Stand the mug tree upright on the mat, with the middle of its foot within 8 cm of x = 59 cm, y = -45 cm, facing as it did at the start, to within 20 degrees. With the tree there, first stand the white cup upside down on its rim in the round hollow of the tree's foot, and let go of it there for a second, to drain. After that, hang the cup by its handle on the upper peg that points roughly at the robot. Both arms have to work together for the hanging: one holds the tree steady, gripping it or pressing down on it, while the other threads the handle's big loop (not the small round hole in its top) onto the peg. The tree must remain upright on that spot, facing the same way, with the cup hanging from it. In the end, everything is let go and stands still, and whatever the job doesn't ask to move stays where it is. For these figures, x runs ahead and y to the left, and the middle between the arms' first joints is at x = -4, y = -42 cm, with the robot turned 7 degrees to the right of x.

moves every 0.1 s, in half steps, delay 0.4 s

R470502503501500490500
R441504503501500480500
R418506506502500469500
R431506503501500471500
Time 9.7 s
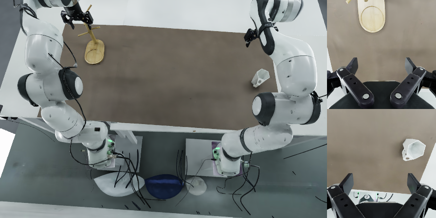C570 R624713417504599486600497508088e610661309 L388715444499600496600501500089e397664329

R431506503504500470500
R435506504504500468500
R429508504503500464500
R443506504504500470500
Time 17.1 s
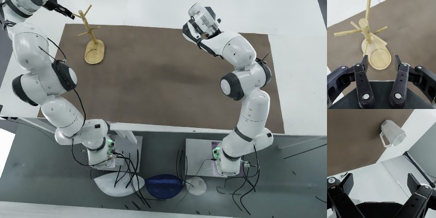C570 R606742425569553452572447545088e591684350 L367712467532590530584488446053e389667335

R552552484483506518500 L477486533515520489500
R553554485482506520500 L478484536518522488500
R563558487478506521500 L475482539520526487500
R547550487485506519500 L477484531515520489500
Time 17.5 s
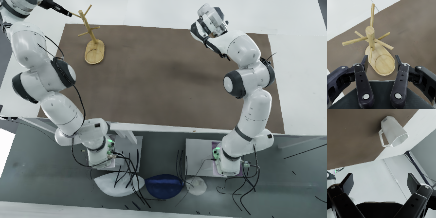C570 R617746424566552445575456549088e595685352 L364712472539585534578489438053e386669339

R550550490485508519500 L479488532515520489500
R553550493483508518500 L483490535517522490500
R563552496480508520500 L484490539520524489500
R546544499485508517500 L488490532515520489500
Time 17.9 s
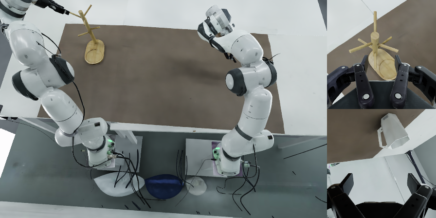C570 R627751423562549439578466552088e599687355 L360711476546581537571490431053e382672344

R551546501485508517500 L494502531515520489500
R555544502483506518500 L503510530518520488500
R562544502481506518500 L509514529518522488500
R549536500484506512500 L509510523515518489500
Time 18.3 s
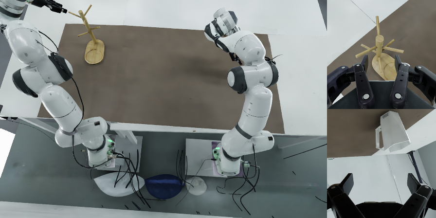C570 R638756422558546433581476554088e602691359 L357711479553576537564493424053e378676349

R546532499485506511500 L511512520513516491500
R539526500485506509500 L514510516512514493500
R535522501487504509500 L517510515512512493500
R531520502490504508500 L515508512510510492500
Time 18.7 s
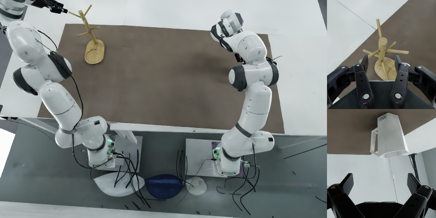C570 R647761422554543428583487554088e606696363 L358715483559572537558495418053e375680353

R527518501492504506500 L512506509510508492500
R521514499493504504500 L510506509510508492500
R518512501493504504500 L509504506510506492500
R516512500495504505500 L509504506508506494500
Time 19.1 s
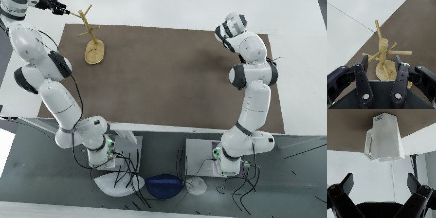C570 R653764422551540424584494554088e608701366 L360718485562569536553497415053e374682355

R518512501495504505500 L509504504508506494500
R519514499495504505500 L511504505508506494500
R515512500 L509500504508504494500
R509510498 L505498503508502494500
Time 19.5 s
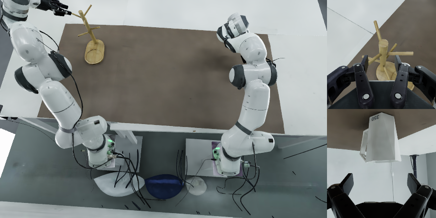C570 R656766423550538422585498553088e610704368 L360720486564568536551498414053e374683356

R502506499 L504494501505502495500
R501504498 L504494501505502495500
R501504498 L504492501505502495500
R501504498 L504492501505502495500
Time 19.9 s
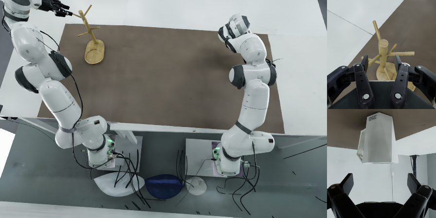C570 R658767423549537421585500553088e611706369 L361722486565567536549498413053e373683356

R501506498 L502494501505500495500
R501506498
R501504498
hold
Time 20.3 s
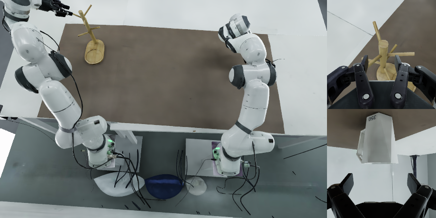C570 R658767423549537421585500553088e611707369 L362721487566566536549499413053e373683356

R496502499
R496500501
R496500501
L501498496
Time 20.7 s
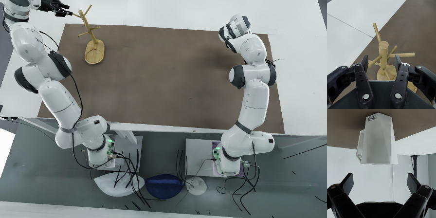C570 R659767422548537421585500552088e611707369 L362721487567564537548499412053e373683356

L501498496
hold
hold
hold
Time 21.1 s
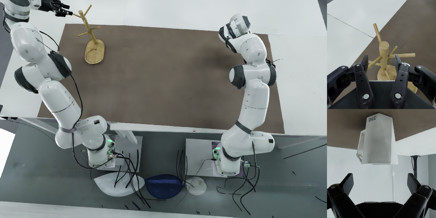C570 R658767423548537421585501552088e611707369 L362721487567564537549500413053e373683356

hold
hold
R506526485491500494500 L518512511
R513552472481500487500 L534520519
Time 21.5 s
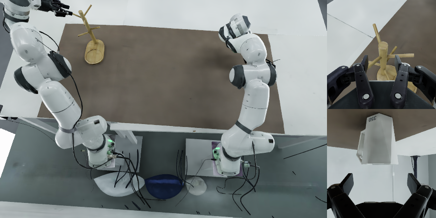C570 R658767423548537421585501552088e611708369 L362721486567564537549500413053e373683355

R517560467477500484500 L540524521
R527568459476500481500 L542530521
R530560456476498479500 L537532518
R529544458480498482500 L528528513
R529526458487498486500 L522528512
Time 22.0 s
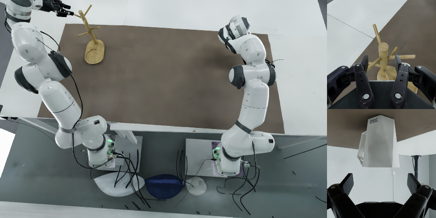C570 R659772421548532418586502551088e611711370 L365723488567564538549500413053e374683356

R529512460493498488500 L518524511
R528504464498496491500 L516520510
R527500468500496492500 L514516510
R524498471502494494500 L512512509
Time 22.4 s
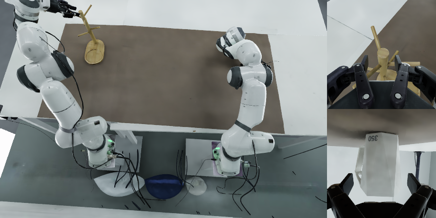C570 R662782415549520415586503551088e612717373 L370727491567564537549500413053e376683357

R524494473503494495500 L510510509
R524494473503494495500 L508508508
R522492473503494495500 L508508508
R522494471503494495500 L510508509
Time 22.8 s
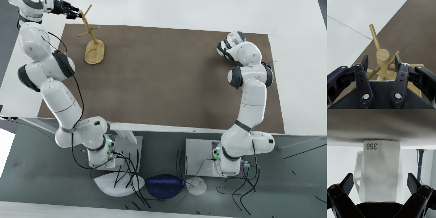C570 R664785412548517414587503549088e613717373 L372730492567564537549499413053e377683357

R521494474503494495500 L508508508
R518492478503494497500 L506504508
R515490481503494497500 L504502507
R514490485503494497500 L502500507
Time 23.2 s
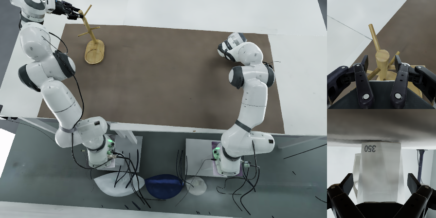C570 R665785410548517414587503549088e614715372 L373732492567564537549499413053e377683357

R514490487503494495500 L502500507
R514492487503494495500 L502500507
R510492486 L500500506
R506496485499496498460 L501500504500500500460
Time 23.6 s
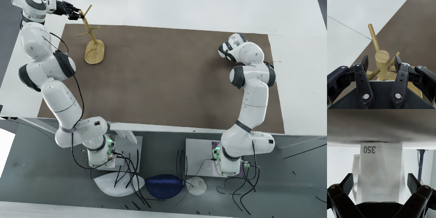C570 R666785408549517414587503550088e614713371 L374732492567564537549499413053e377683357

R502500484496498499460 L499502504500500500460
R499504487494498498460 L499502504500500500460
R498506493496500499460 L497502503500500500463
R497506497496500499460 L497502503499500502475
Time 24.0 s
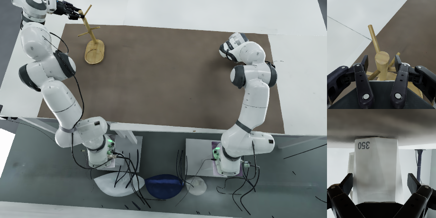C570 R668784408550519416586500551088e614710370 L374732492567564537549500413053e377683357

R498506499498500499460 L497502503499500502475
R498508501 L497502503499500502475
R498508501 L497502503
R498508501 L497502503
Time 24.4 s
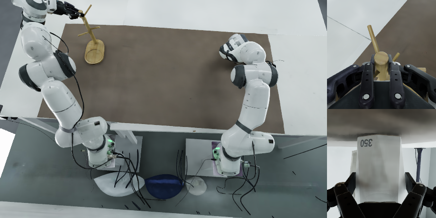C570 R668783407551517416585500552079e613709369 L374732493567564537549500413026e378683357

R498508501 L497502503
R498508501 L497502503
R498508501 L497502503
R498506501 L497502503
R498506501 L495502503
R498506501 L495502503
R498506501 L495502503
R498506501 L496502501
R498506501 L496502501
R498506501
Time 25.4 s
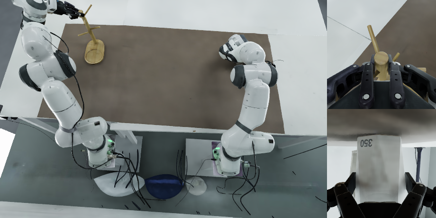C570 R668784407552517416585500552079e613709370 L375732493567564537549500413026e378683358

R498506501
R498506501
R498506501
R498506501
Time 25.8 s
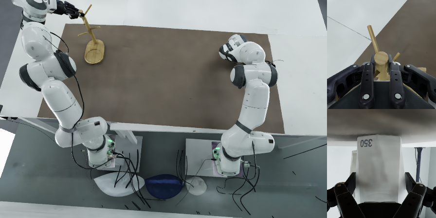C570 R668784407552517416585500552079e613708369 L374732493567564537549500413026e378683358

R498506501
R498506501
R498506501
R478480507508500517490 L504482499
R456452511517500529490 L511460497
R434432516524500543490 L539442494
R419412516532500552490 L573426490
R423410509530500551490 L601422485
R434420501529500547490 L618422477497500495490
R441436495524500541490 L620426469498500493490
R461458490517500531490 L592444464498500493490
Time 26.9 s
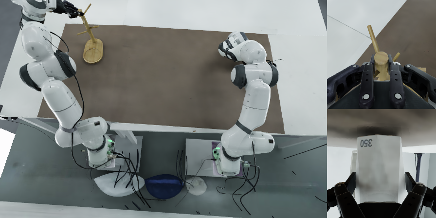C570 R660780410549529418584508553079e613703367 L375730494565566538549502413026e379683358

R459468491515498529490 L590456457498498493490
R450472495517498531490 L593462454495498495490
R440468499520500536490 L607462453495498495490
R453464496517500529490 L593464454495500495490
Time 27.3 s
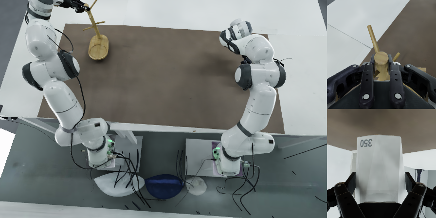C570 R651771412542547423582517555079e612692360 L389722496565566538548503412026e383680356

R452458496517500529490 L597466453496498493490
R445460496519500532490 L599472451495498495490
R434462499520498536490 L608476451495498495490
R449464497517498529490 L593478452495498495490
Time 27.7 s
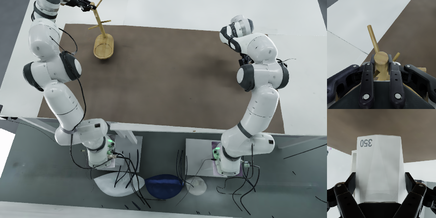C570 R644770414536557426579523556079e612688357 L400720495565566538548503412026e387677354

R445462496517498529490 L596478450495498495490
R439464497519498532490 L598478449497498495490
R430464498520500534490 L606478449
R445466496518500527490 L589478451495500495490
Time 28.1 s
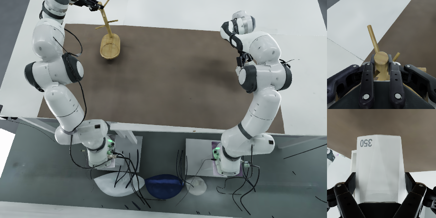C570 R636768415529566430576529559079e612684353 L412719494565565538548503412026e390675351

R443464496518498527490 L592480449495500497490
R436466498519498532490 L594480450495498497490
R428466500522498535490 L602480450495498497490
R443466496518498527490 L587480450495498497490
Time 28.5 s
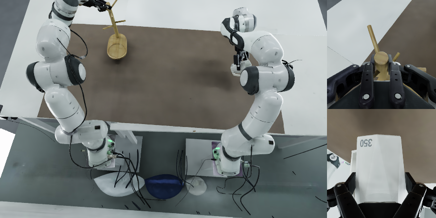C570 R627767417520573435572534561079e612681350 L424718493566565538548503412026e394673349

R441466495520498528490 L590480449495498497490
R435466497519498530490 L592482447495498497490
R423468501522498535490 L600482448
R441468497518500527490 L583482449
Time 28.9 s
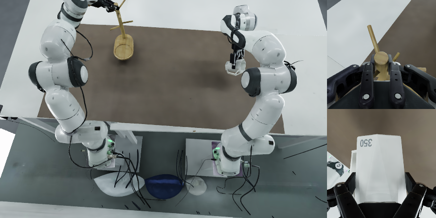C570 R617766419511580441567538564079e612678346 L436718492566565538548503412026e397672347

R439468497518498527490 L585482450
R433468497519498530490 L588482448
R421468500522498535490 L596482448
R441468497518498527490 L581480451
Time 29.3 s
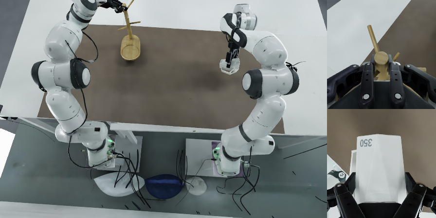C570 R607765421501585447561541567079e611675343 L448718491566565538548503412026e400672346

R439466497518498527490 L585482450
R432468499519500530490 L585482452
R421468502523500533490 L595484452
R440470499520500526490 L578484454
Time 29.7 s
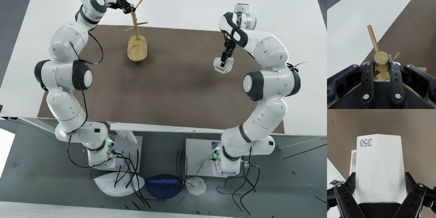C570 R597765422490587453556544570079e611674340 L460718489566565538548503412026e403672346

R435468497520498528490 L581486457
R425468501523498531490 L585490460
R419470502523498533490 L588492463
R415470503524498535490 L586492464
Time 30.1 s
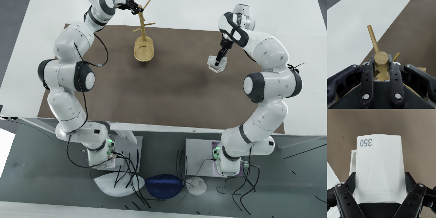C570 R587765424479589459550546573079e610672338 L472717487566565538548503412026e405672346

R410470504526498536490 L579492467
R416470505524500533490 L567490472
R416472505526500534490 L556490475
R412472506526500536490 L551488478
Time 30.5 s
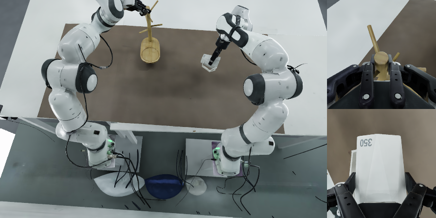C570 R575765426467588465543547577079e609671335 L483718485565565538548503412026e408672346

R418472506524500533490 L547486479
R418474506524498533490 L549486480
R415474509526498536490 L549488480
R419474510526500534490 L547488479
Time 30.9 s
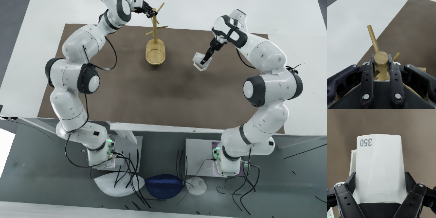C570 R561765429452584473535546582079e608670334 L490720483565566538548503412026e410673346

R416476513526500534490 L542492480
R414478515526500536490 L538494481497498497490
R421478517524500533490 L534494482
R418484520526500534490 L528498480
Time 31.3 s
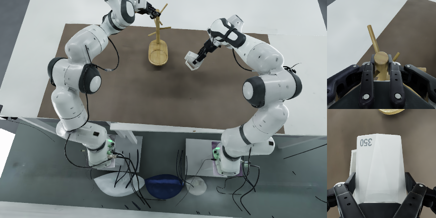C570 R548766431439577480526543586079e607669334 L495721483565566538548503412026e412673347

R412488527526500536490 L524502479
R421488525524500533490 L520502480
R418490528524500535490 L516506479
R415490534527500538490 L514510477
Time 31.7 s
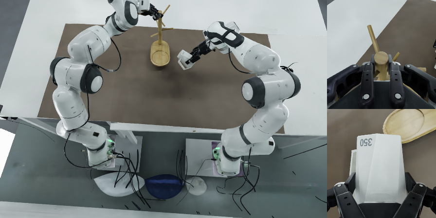C570 R536766432427568488520538590079e606670334 L498723483565566538548503412026e413674348

R428488531524500533490 L515506475
R425490534526500536490 L513500472
R417488541527500540490 L514492471
R431482542524500533490 L512486468
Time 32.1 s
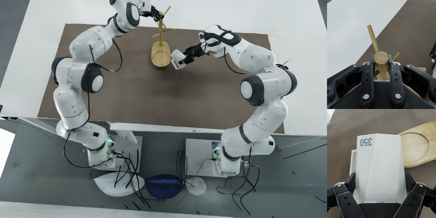C570 R524768434417555493513532594079e606673339 L499726484564566539549503413026e413675349

R427486549525502538490 L512488468
R421488558528502542490 L512492468
R437482552524502535490 L512492468
R436490554523502537490 L512494468
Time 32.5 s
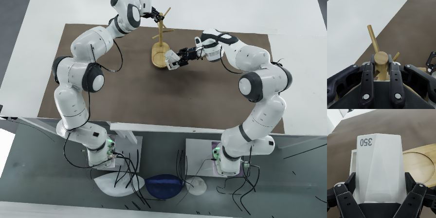C570 R513772435409542496507524597079e606677345 L499728484564566539549503413026e414676350

R438488556525502540490 L512494468499502496490
R445482552523502537490 L512494468499502496490
R448482549522502537490 L512494468499504496490
R456480549520502534490 L512492468498504493490
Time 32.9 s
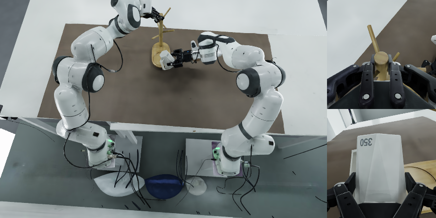C570 R504776439404528499504517599079e606685353 L499729484564566539550503413026e414676350

R461476548521504532490 L512492470498502493490
R466472545517504529490 L512490470498502493490
R471468542516504527490 L512488470498502493490
R475464539513504522490 L512486468498502493490
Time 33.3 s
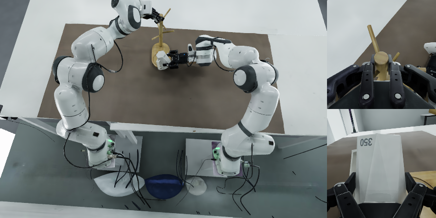C570 R498780442401515500501509600079e607694361 L499730484564567539549503413026e414676350

R484460537512504518490 L512488468498502493490
R490456532511504513490 L512490468498502493490
R492454529510504511490 L512494468498502493490
R493454527508504510490 L512498468498502493490
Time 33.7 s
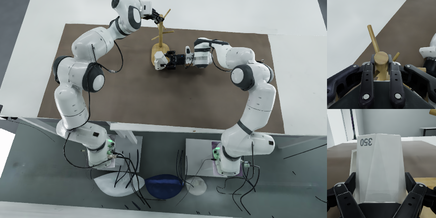C570 R494783444400506500500505600079e607701366 L499731484563567539549504413026e414676351

R493456525508504510490 L512502468498502493490
R494462521506504508490 L512506468498502493490
R498476514505502505490 L513506466498504493490
R500488506 L513504466498504493490
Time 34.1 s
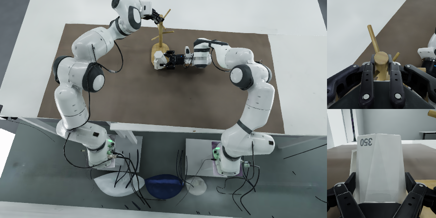C570 R493782445400503500500503600079e607703367 L499731484563567539549504413026e414676351

L513504466498504493490
L513504466495504495490
L513504466495504495490
R502502499 L511506466495504495490
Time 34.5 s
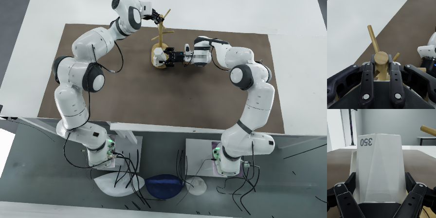C570 R492777448400500502502500600079e607703367 L499731485564566540550504413026e414676351

R502502499 L509506465495502497490
L506506469494502498490
L505506474
L502506484
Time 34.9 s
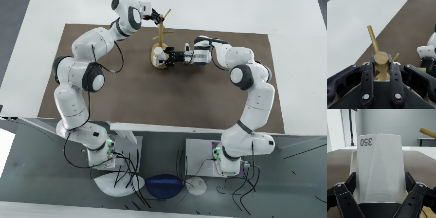C570 R492777448400500502502500600079e607703367 L500731484565565540549504413026e414676350

L498504493
L499506498
L498506499
L499506502
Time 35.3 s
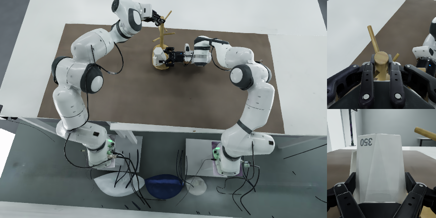C570 R492777448400500502502500600079e607703367 L501731480566564539549502413026e413675349

L499504502
L500504500
L502504501
L502504501
L502504501
L502504501
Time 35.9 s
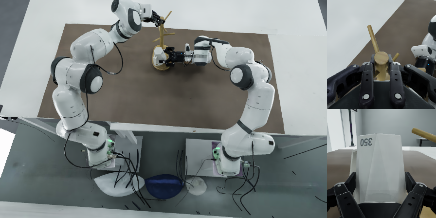C570 R492777448400500502502500600079e607703367 L500732480566565538549502413026e413674348

L502504501
L502504501498500501528
L502504501498500501528
L502504501498500501528
L500500506500500500521
L497492512504498501508
L495486517506496500500
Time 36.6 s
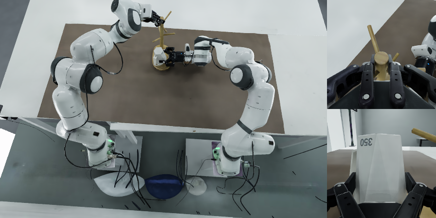C570 R492777448400500502502500600079e607703367 L500732480566565537548501412033e413674348

L495486519506496500500
L495486517506496500500
L498488514
L499490510
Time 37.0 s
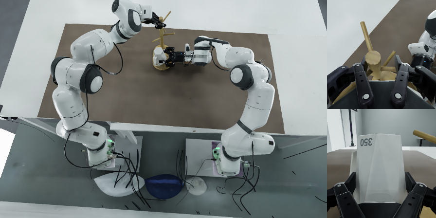C570 R492777448400500502502500600079e607703367 L501734478567566535547499412053e413674348

L500494506
L501498504
hold
hold
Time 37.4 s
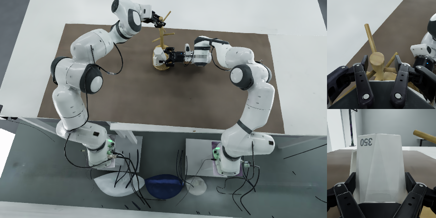C570 R492777448400500502502500600079e607703367 L500732480566565537549501413053e413674348

L501504502
L499504502
L499504502
hold
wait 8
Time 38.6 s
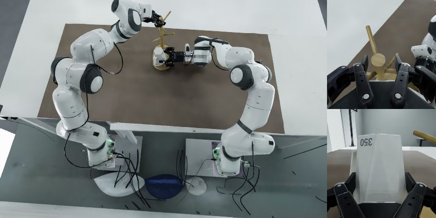C570 R492777448400500502502500600079e607703367 L500732480566565538549501413053e413674348

hold
R499508502
R501516504
R500524508
R499532512
R499534512
R498534514
R498530514
R498528516
